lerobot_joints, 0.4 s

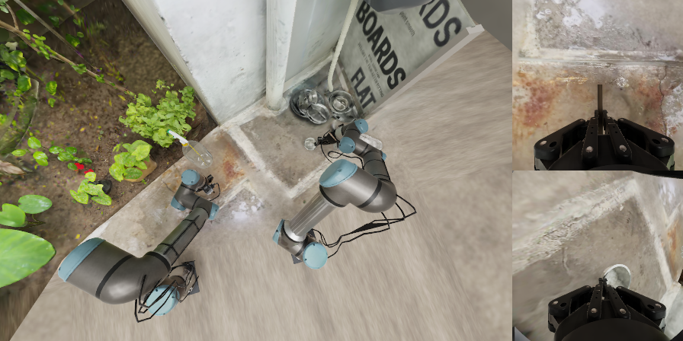R joints 41 -50 92 -116 -67 -37, 567 -635 58, 12 45 -88, 23 85 47, 3. L joints 50 -62 116 -144 -90 -69, 488 116 55, -1 1 -100, -48 87 1, 11. Camera 286 -146 1196, 18 -5 -98, -26 -97 0
{"right_j1.pos": 41.5, "right_j2.pos": -49.7, "right_j3.pos": 92.4, "right_j4.pos": -116.3, "right_j5.pos": -67.1, "right_j6.pos": -37.0, "right_grip.pos": 3, "left_j1.pos": 50.3, "left_j2.pos": -62.1, "left_j3.pos": 116.3, "left_j4.pos": -143.8, "left_j5.pos": -90.2, "left_j6.pos": -68.6, "left_grip.pos": 13}

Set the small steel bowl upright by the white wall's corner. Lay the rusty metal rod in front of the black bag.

{"right_j1.pos": 52.5, "right_j2.pos": -53.8, "right_j3.pos": 100.9, "right_j4.pos": -125.5, "right_j5.pos": -64.5, "right_j6.pos": -25.2, "right_grip.pos": 0, "left_j1.pos": 59.9, "left_j2.pos": -70.7, "left_j3.pos": 130.8, "left_j4.pos": -149.9, "left_j5.pos": -90.2, "left_j6.pos": -59.0, "left_grip.pos": 0}
